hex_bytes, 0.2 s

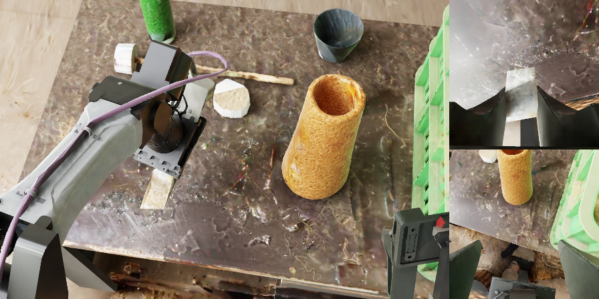R 189 500 152, -13 50 85, 99 0 16, 87. L -112 773 345, 15 96 24, 89 -2 -45, 30. Camera 868, -3 90 44, 100 3 0

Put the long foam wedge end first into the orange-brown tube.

8008008008008008000008E08916EF7B89BB853FFF
